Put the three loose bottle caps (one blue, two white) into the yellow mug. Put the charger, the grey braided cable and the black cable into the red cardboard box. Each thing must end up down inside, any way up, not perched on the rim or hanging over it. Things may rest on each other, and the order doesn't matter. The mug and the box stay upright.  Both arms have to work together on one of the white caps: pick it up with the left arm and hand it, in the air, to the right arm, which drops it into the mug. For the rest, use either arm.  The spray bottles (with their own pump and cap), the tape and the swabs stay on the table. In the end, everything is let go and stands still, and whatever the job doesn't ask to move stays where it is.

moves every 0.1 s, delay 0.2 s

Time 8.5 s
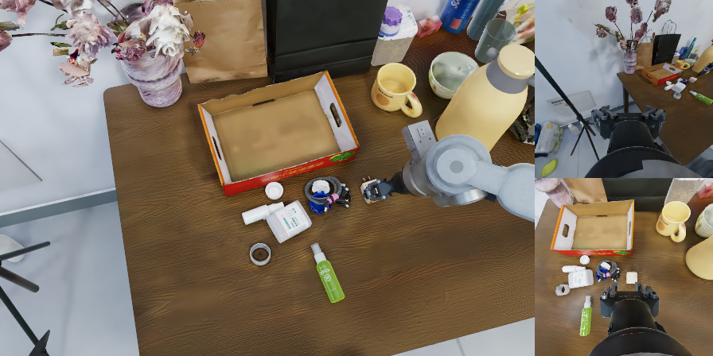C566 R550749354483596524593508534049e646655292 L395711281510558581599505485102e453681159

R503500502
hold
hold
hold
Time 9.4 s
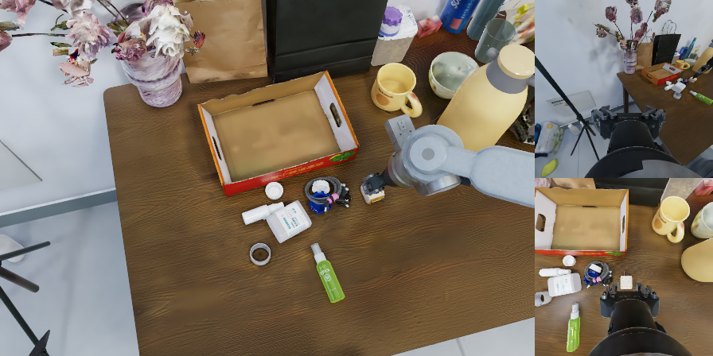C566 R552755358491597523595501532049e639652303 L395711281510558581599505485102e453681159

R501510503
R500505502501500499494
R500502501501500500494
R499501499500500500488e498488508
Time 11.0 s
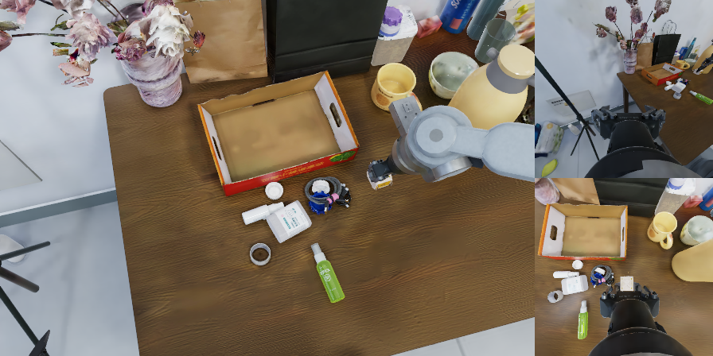C566 R552741359492597523595500531037e639637309 L395711281510558581599505485102e453681159

R492494511
R484488521
R470484540
R463485550
R459490556e451492537
R460496557e447491534
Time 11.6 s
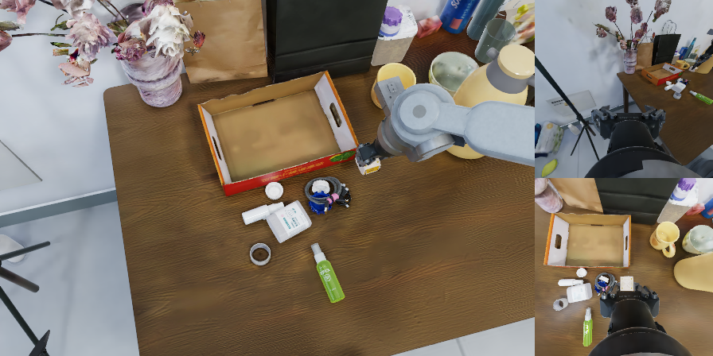C566 R544737368493597523595500532037e631636315 L395711281510558581599505485102e453681159

R463499557
R462500556
R469513547e435475524
R480525541e439488516
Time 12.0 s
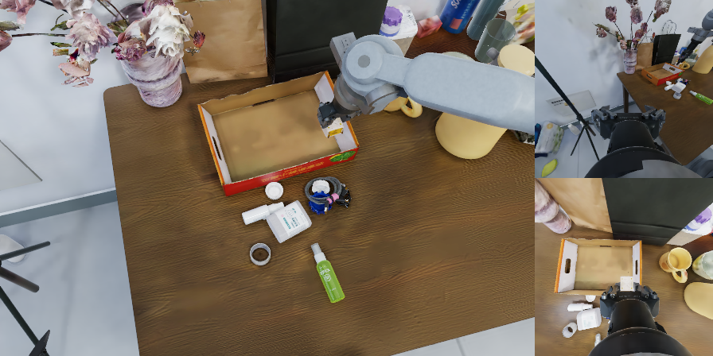C566 R525736389491597522595501532037e609634327 L395711281510558581599505485102e453681159

R496539523
R502543510
R504539500
R501529499
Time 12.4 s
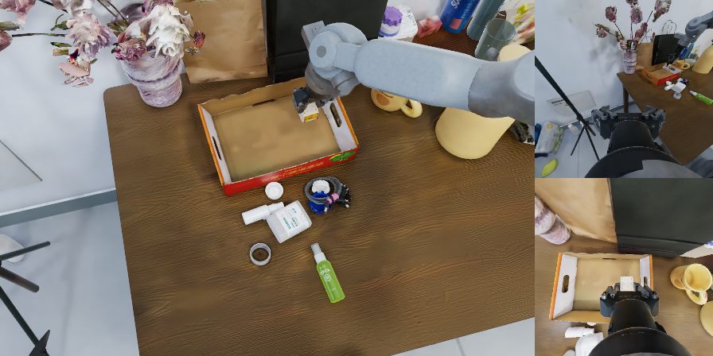C566 R516747402492597524595500532037e588631332 L395711281510558581599505485102e453681159

R499518501
R500515500e489502500
R499508500500500500514e491496501
R501501501500499499512
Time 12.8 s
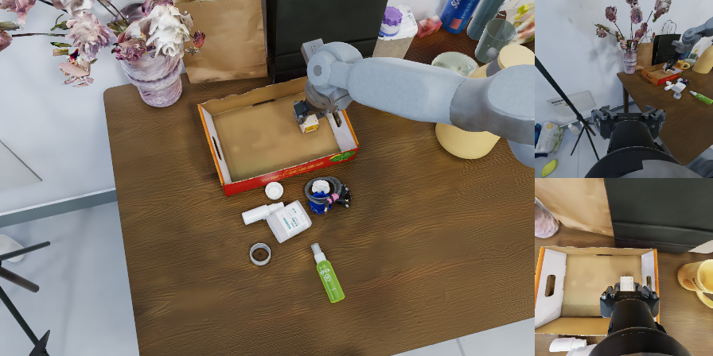C566 R517758401492597523595500531037e584637332 L395711281510558581599505485102e453681159

R500498502500500500508
hold
hold
hold
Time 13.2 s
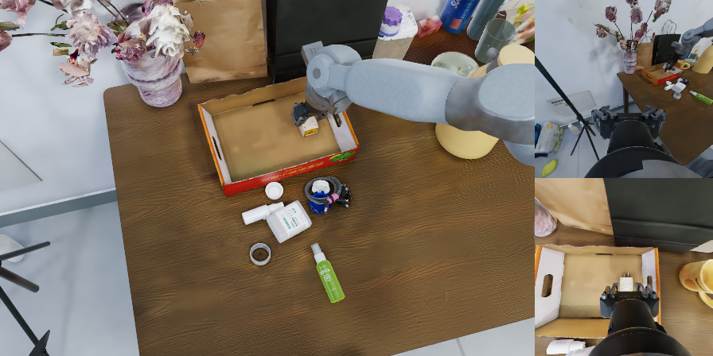C566 R517759402492597523595500531048e583635332 L395711281510558581599505485102e453681159

R499486499
R500472497
R500452494500498501500
R501441488500496501500
R501455470500484500494
R501475452499474499494
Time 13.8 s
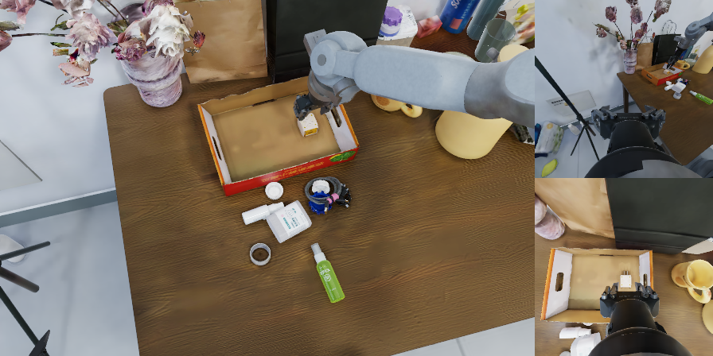C566 R518746399492597523595500532048e588627332 L395711281510558581599505485102e453681159

R504495440497471498488e518459494
R506500442498470498488
R508503443498470498488
R507504442497471498488e510478494
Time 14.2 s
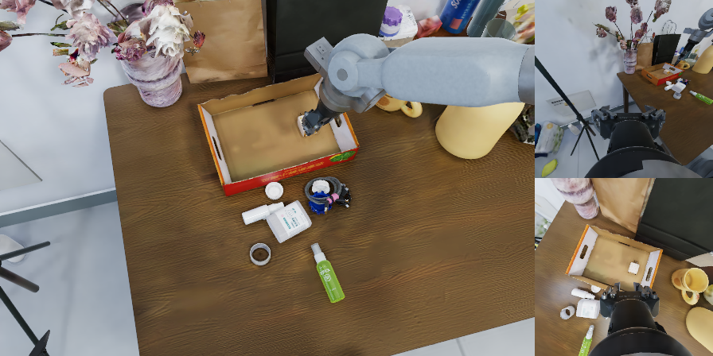C566 R519736381486597518577499564037e598612331 L395711281510558581599505485102e453681159

R505510447498472498488e501482497
R505516452498472498491
R504525462498476498500
R502529474499481499500
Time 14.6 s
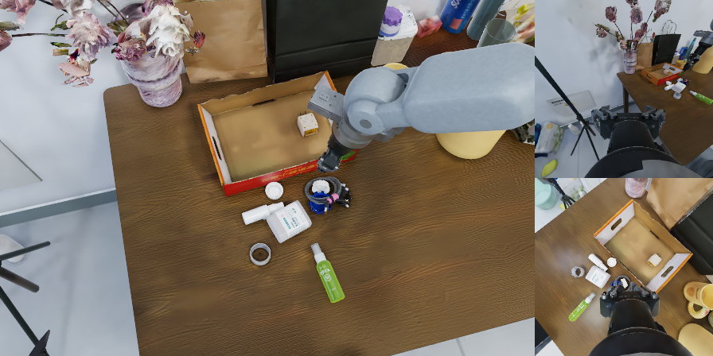C566 R523740359483598509543499590021e601605329 L395711281510558581599505485102e453681159

R501526484499489499500e476500506
R500521492499496499500e473497505
R501510500
R502503501
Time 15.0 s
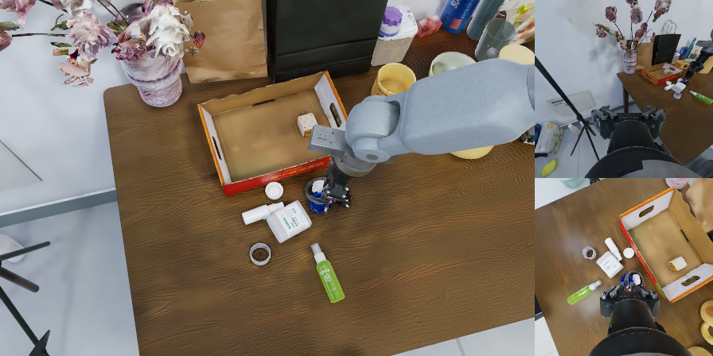C566 R524750349482598504521500598019e596606331 L395711281510558581599505485102e453681159

hold
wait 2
R498508500
R496516500
R496520499
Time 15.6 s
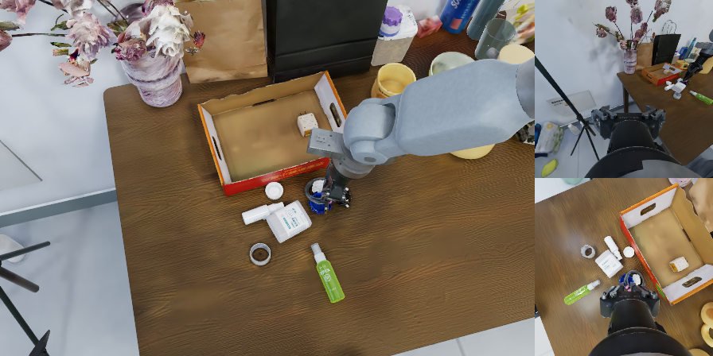C566 R525752349483598504520499598019e592606331 L395711281510558581599505485102e453681159

R497519500e484510504
R497516501e485507503
R499514502
R500508501499500500495
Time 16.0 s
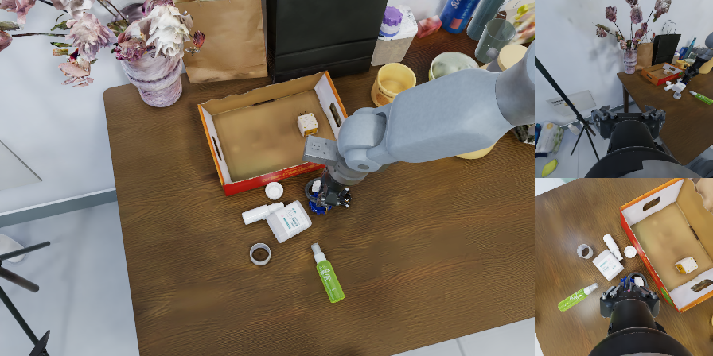C566 R523759349482598504520500598019e588610332 L395711281510558581599505485102e453681159

R500502500499500500495
R500500502500500500493
R500500501501500500494
R500500500501500500495
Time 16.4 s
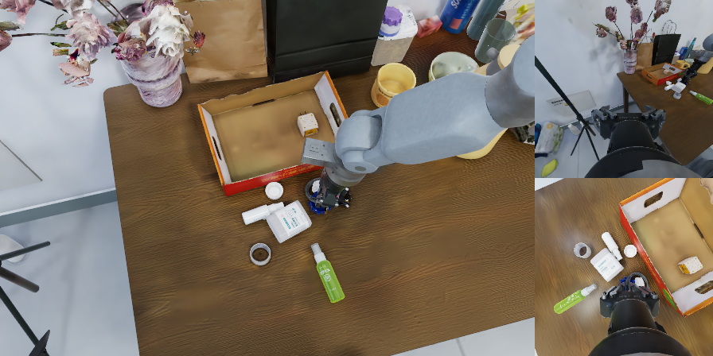C566 R523762349483598503520501598014e586612333 L395711281510558581599505485102e453681159

R500500498500500500495e495496500
R500484498500500500495e500484498
R501469497500499500495
R500454497500500500495
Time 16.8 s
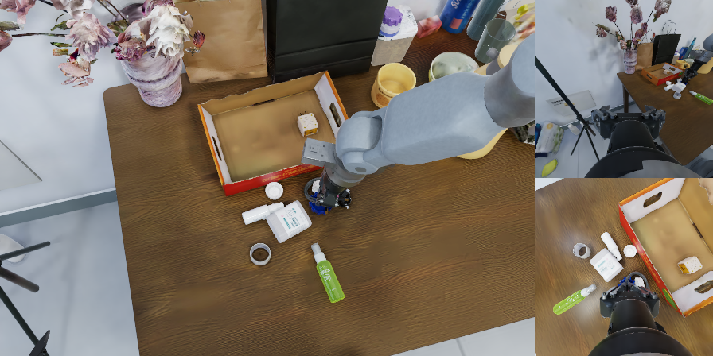C566 R523761349483598503520500598008e586610332 L395711281510558581599505485102e453681159

R501446495500500500495
R498456497500500501506
R499470498
R500486498e497484495
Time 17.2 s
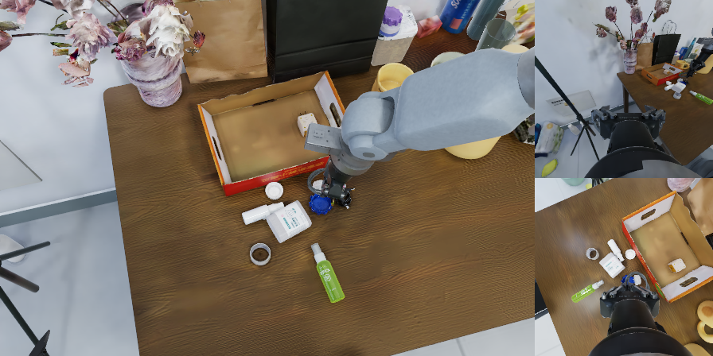C566 R524744347483599503520500598007e590597330 L395711281510558581599505485102e453681159

R499494499e494490498
hold
hold
hold
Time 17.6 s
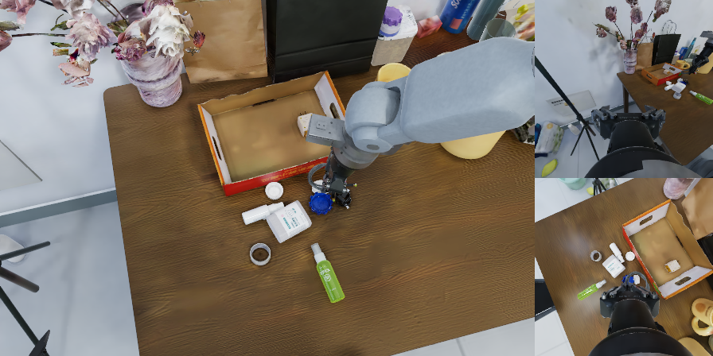C566 R523738347483598503521501598007e590592328 L395711281510558581599505485102e453681159

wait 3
R490496510502501501500
R481492519504502501500
R467491533506504502500
R458493541507505503500
R453497546508506504500
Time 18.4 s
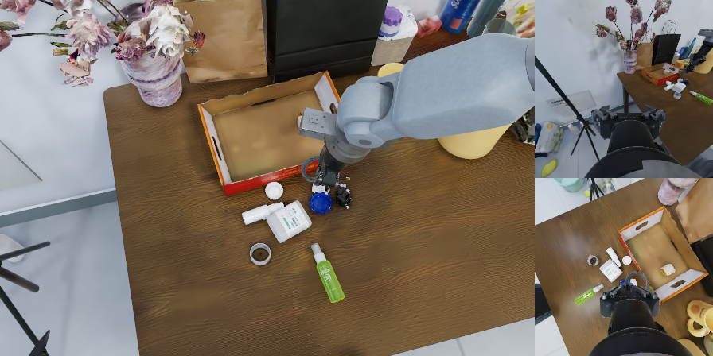C566 R518736352482598507523497597007e587592328 L395711281510558581599505485102e453681159

R453499547508506504500
R456505545507506503500
R457508544507506503500
R471525530505504502500
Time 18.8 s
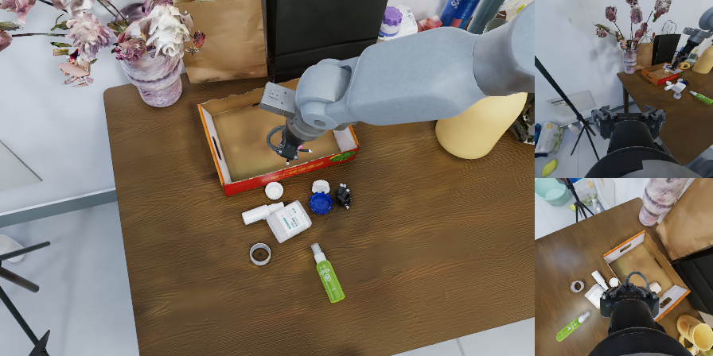C566 R499735369477596519531489594007e576599330 L395711281510558581599505485102e453681159

R484540517503502501500e488548506
R496548506e497550505
R499546500
R500534501
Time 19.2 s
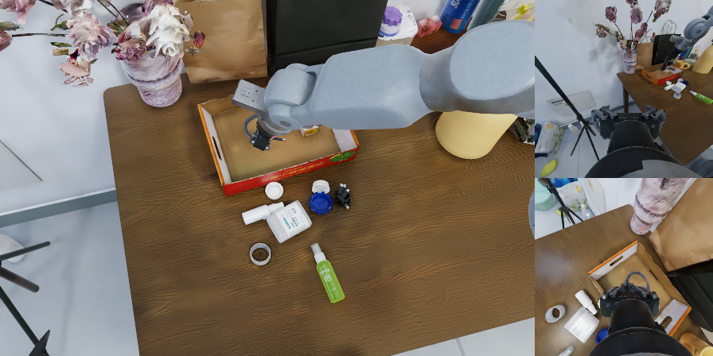C566 R487746380476593526535483592007e567613332 L395711281510558581599505485102e453681159

R500525500
R501517502e502520499
R502515501e504519499
R501508500499501501514
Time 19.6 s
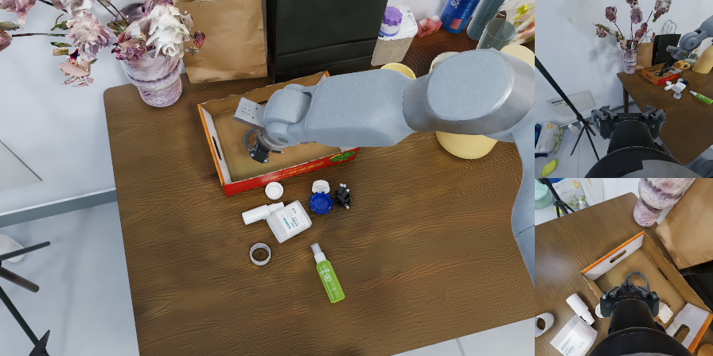C566 R487759380476593526536483592007e565624332 L395711281510558581599505485102e453681159

R501503500500501500513
R501500502500501500509
hold
hold
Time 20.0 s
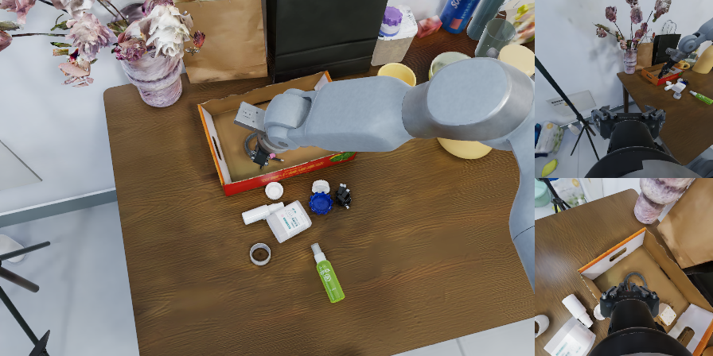C566 R487762380476593526536483592018e566628332 L395711281510558581599505485102e453681159

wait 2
R502488498
R503474497
R503454497
R505443495
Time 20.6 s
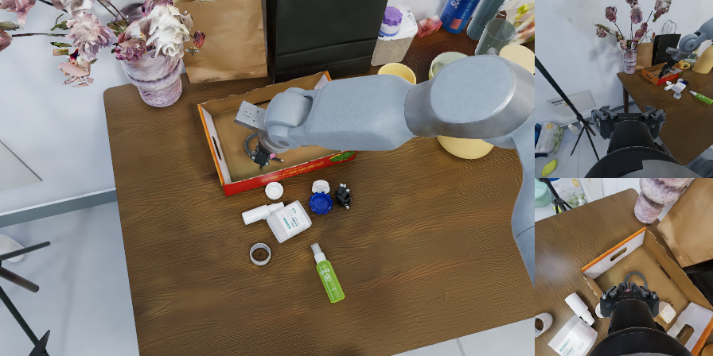C566 R488759379476594526537484592019e568625332 L395711281510558581599505485102e453681159

R518449487499508501522e537466499
R532461478498517502522e545473497
R541482468496522503515
R543495467496524503500
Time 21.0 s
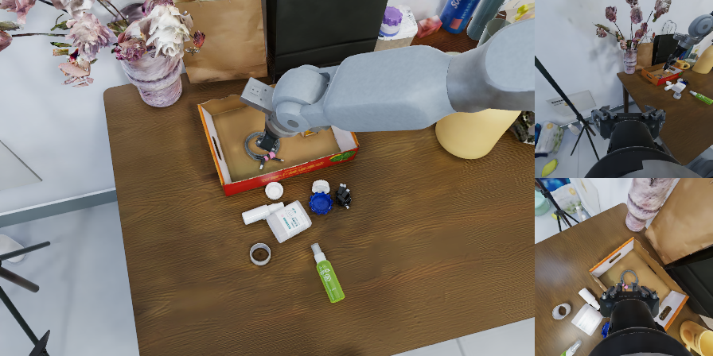C566 R494739377478594527546485587031e579612333 L395711281510558581599505485102e453681159

R546502465495525502500
R546502467495526502500e536496491
R545502468495526503500e536498490
R547504469496526502500
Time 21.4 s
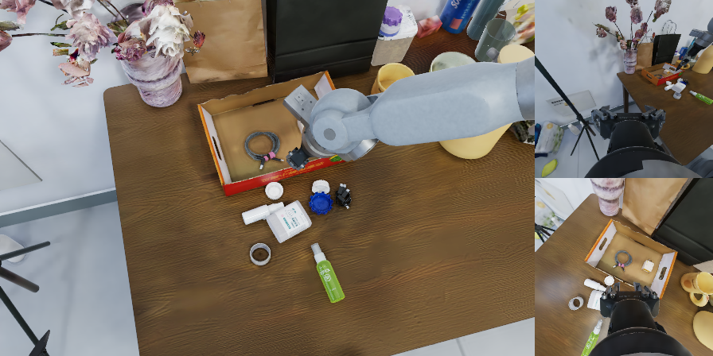C566 R512737366486595529576492564040e597610331 L395711281510558581599505485102e453681159

R542512471496526502500
R536520473495524502500
R527529481496519502500e523532493
R519534489497514501500e516537494
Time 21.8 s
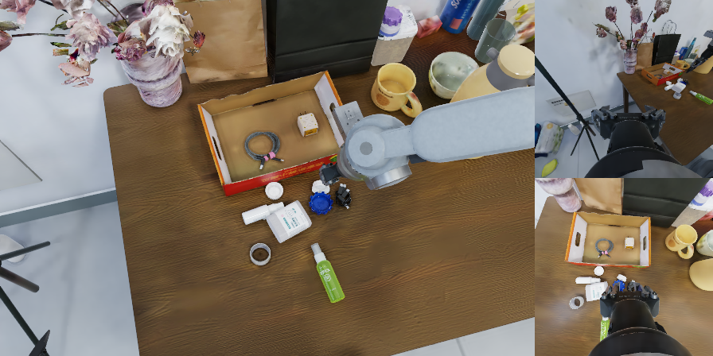C566 R530740356493596527595498530040e610612328 L395711281510558581599505485102e453681159

R508528494498508501500
R503519501499503500500
R500508503
R500502502e501506499
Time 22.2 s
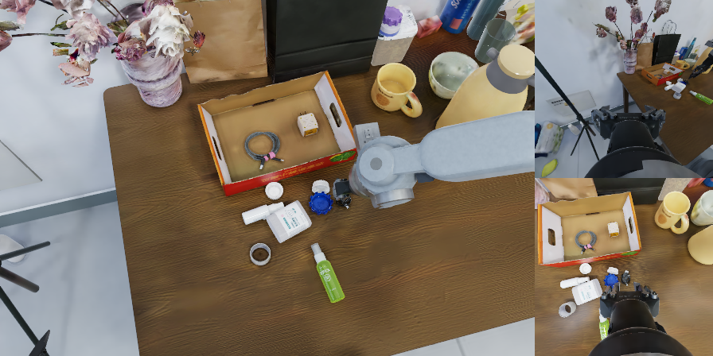C566 R537751353496597524599500513040e615622326 L395711281510558581599505485102e453681159

Re503505499
hold
hold
hold
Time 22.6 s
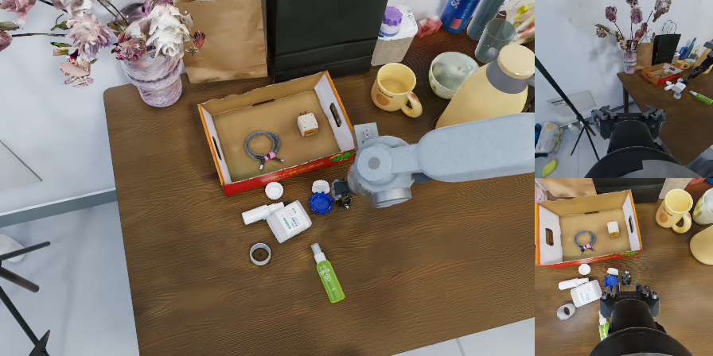C566 R536753354496597524599500513040e615625326 L395711281510558581599505485102e453681159

R501508502500501500500
R501516504500502500500
R500519504
R499519504
R500516504e498517499
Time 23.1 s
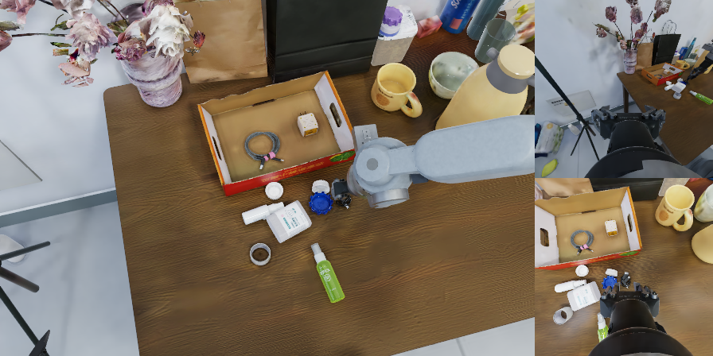C566 R537756355497597524599501512040e614627326 L395711281510558581599505485102e453681159

R500514503e500516498
R500508501500501500494
R500502500500501500494
R498499500500500500488
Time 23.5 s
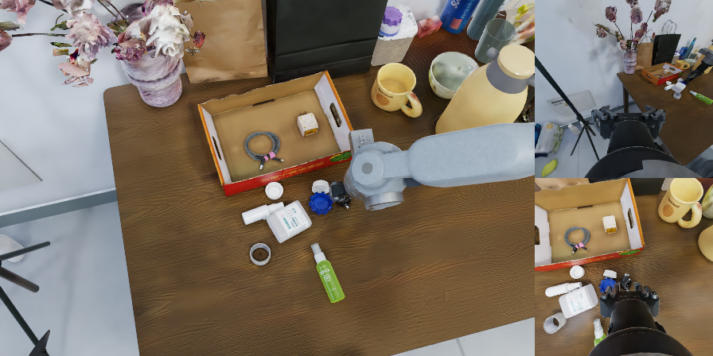C566 R537762356497597524599500511040e613632326 L395711281510558581599505485102e453681159

R498499500500500500488
R498487500500500500488
R499474500500500500488
R498461502501499501494
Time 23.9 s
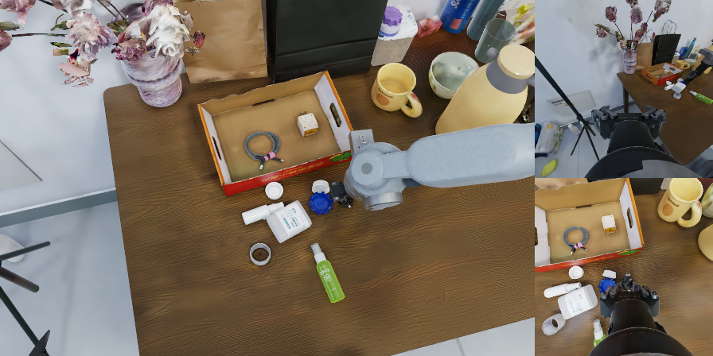C566 R537762356498597524599500511031e614632326 L395711281510558581599505485102e453681159

R498456501501499501494e520488491
R497464500501500501494e517495491
R496475500500500501504
R498488499
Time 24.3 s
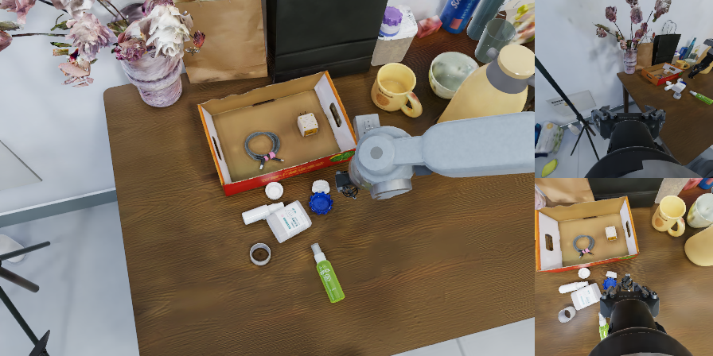C566 R537748356498597525599500511031e619627324 L395711281510558581599505485102e453681159

R499495502
hold
hold
R493493509
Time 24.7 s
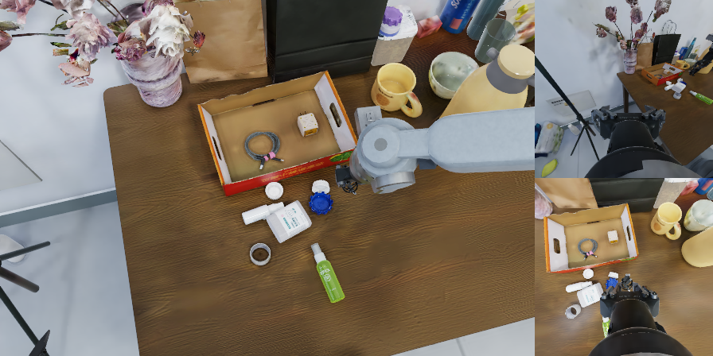C566 R537743356497597524599500511031e620625324 L395711281510558581599505485102e453681159

R487486518
R474483537
R467486548e471513513
R464493555e465523513
R464502553
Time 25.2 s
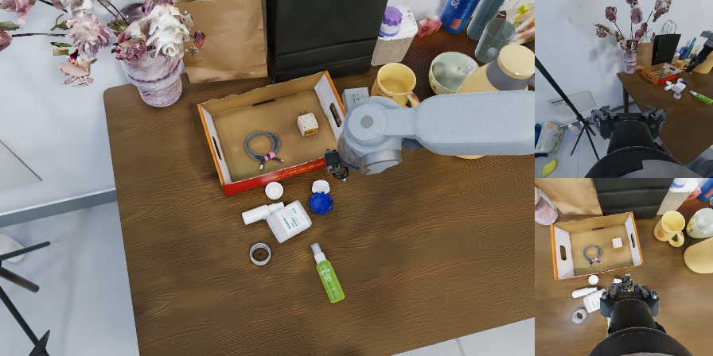C566 R529739365497597524599500512031e614625326 L395711281510558581599505485102e453681159

R473519540
R481532530
R494543513e480533499
R500543504e489533496
